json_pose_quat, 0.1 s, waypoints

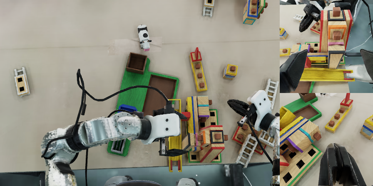R 315 -265 70, 61 65 -46, 66 -74 -16, 2. L 206 -105 183, -4 -88 -47, -100 3 2, 79. Camera 78 5 928, 31 -1 -95, -2 -100 0
{"right": {"position": [0.315, -0.265, 0.070], "rotation": [0.248, -0.811, -0.264, -0.459], "gripper": 0.002}, "left": {"position": [0.206, -0.105, 0.183], "rotation": [0.375, 0.601, -0.612, 0.352], "gripper": 0.079}}

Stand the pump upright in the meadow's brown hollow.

{"right": {"position": [0.321, -0.271, 0.078], "rotation": [0.238, -0.813, -0.252, -0.467], "gripper": 0.003}, "left": {"position": [0.200, -0.129, 0.189], "rotation": [0.396, 0.590, -0.599, 0.368], "gripper": 0.080}}
